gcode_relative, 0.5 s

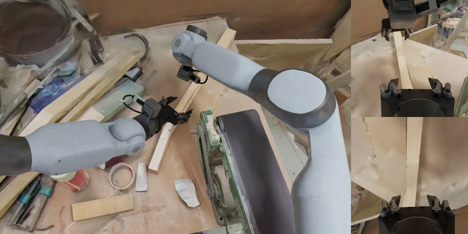R 763 -236 95, 46 -34 -82, 60 80 0, 65. L 587 -117 93, 53 -65 -55, -77 -63 0, 74. Camera 168 -16 883, 43 -7 -90, -16 -99 0

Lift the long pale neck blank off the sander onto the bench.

T1 G91 G1 X-5.7 Y4.2 Z12.3 A0.2 B0.0 C-0.1 S65.6
T2 G91 G1 X-3.8 Y5.6 Z12.8 A0.2 B0.0 C0.0 S74.6
